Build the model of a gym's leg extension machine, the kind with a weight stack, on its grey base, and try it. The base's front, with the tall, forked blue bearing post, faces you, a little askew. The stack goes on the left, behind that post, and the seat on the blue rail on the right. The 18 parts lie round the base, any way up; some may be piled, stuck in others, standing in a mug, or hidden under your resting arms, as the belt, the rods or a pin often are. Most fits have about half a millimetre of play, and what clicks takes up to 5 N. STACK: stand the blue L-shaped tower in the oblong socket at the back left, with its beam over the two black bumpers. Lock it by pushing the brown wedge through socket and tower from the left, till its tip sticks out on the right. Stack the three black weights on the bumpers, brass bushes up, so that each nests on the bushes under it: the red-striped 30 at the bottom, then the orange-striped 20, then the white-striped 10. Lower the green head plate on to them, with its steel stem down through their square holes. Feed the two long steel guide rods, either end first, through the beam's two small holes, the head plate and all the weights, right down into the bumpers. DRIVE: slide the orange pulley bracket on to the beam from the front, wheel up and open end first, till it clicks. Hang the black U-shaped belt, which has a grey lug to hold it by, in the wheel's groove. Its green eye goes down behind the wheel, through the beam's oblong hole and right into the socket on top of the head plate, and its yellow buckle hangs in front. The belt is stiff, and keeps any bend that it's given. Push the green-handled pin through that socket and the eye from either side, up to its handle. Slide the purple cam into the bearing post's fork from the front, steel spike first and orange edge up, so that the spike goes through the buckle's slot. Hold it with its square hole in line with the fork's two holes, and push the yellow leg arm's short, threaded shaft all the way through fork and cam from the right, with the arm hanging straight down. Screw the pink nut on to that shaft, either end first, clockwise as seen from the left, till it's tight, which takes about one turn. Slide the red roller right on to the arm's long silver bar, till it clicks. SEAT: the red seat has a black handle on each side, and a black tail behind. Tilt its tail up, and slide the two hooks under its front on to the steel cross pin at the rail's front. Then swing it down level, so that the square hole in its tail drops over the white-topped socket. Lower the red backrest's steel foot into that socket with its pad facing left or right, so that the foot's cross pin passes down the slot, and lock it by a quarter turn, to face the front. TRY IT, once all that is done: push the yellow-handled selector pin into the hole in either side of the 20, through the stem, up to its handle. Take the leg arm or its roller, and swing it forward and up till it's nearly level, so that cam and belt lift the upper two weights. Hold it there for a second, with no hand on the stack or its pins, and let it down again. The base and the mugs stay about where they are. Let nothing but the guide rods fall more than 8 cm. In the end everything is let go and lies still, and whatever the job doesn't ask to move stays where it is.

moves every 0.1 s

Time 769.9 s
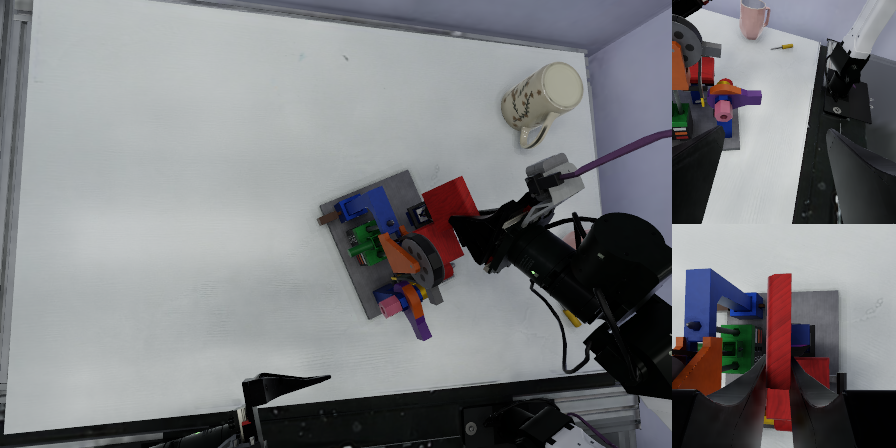C575 R570626269458560568590518541014 L523607211597495523522480404077

R501495500
R500496499
R500496499
R500498499
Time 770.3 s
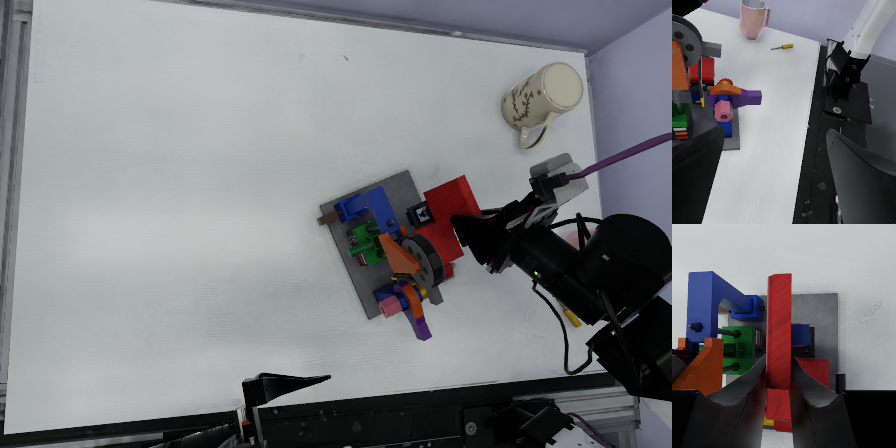C575 R571625269457559569590518541014 L523607211597495523522480404077

hold
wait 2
R499503499
R499506498
R499507498
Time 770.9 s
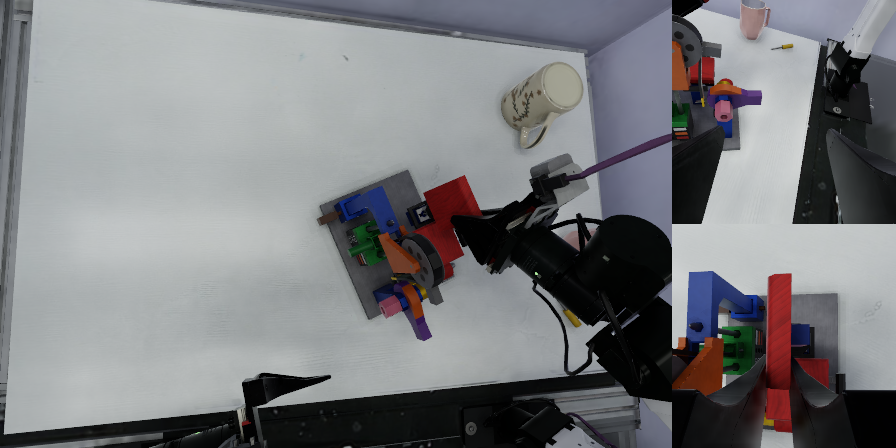C575 R571625269457559568590518541014 L523607211597495523522481404077

R500508499
R498505499
R496503499
R499503500
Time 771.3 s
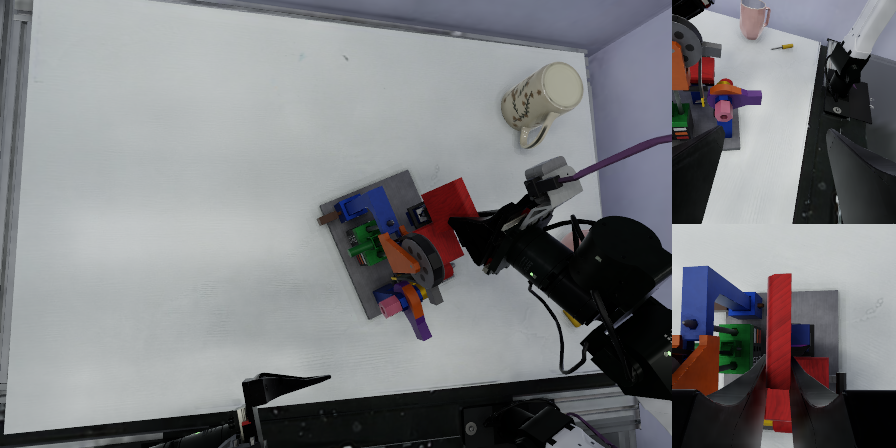C575 R571627269457559568590518541014 L523607211597495523522481404077

R502503501
R502502501
R500502500
R497502498
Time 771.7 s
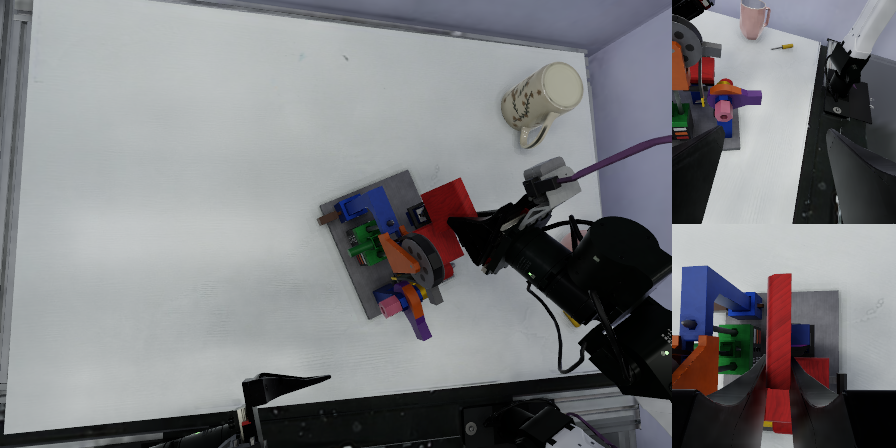C575 R571627269457559568590518541014 L523607211597495523522481404077

R497504499
R499505500
R499504500
R499503500
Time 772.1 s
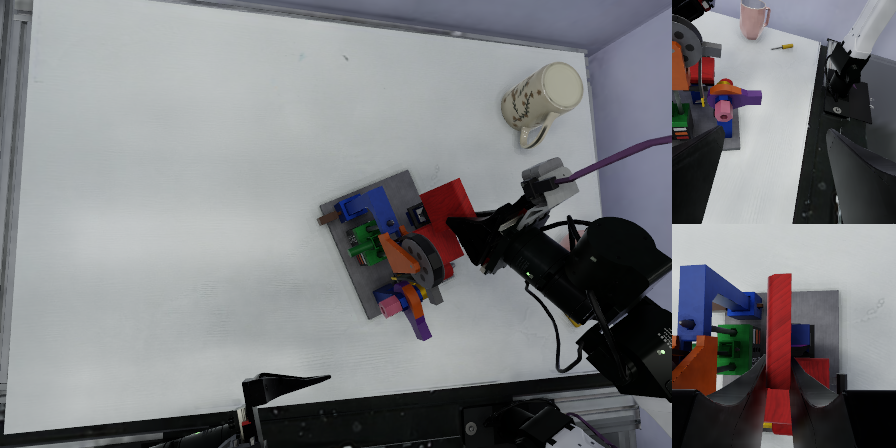C575 R571628269457559568590518541014 L523607211597495523522481404077

R499502500
R500502500
R499503500
R500502500
hold
